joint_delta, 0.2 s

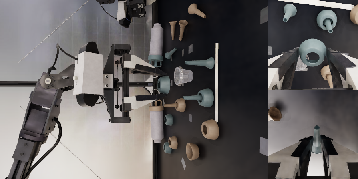R joints -33 -2 43 16 59 31, 90 -235 51, -29 0 -96, 28 -96 -9, 9. L joints 6 25 -7 0 73 89, 52 3 93, 0 1 -100, -12 99 1, 37. Camera -311 7 198, 99 2 -14, -14 0 -99

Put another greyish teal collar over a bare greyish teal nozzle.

R512451538468443492491 L473543423498525518489
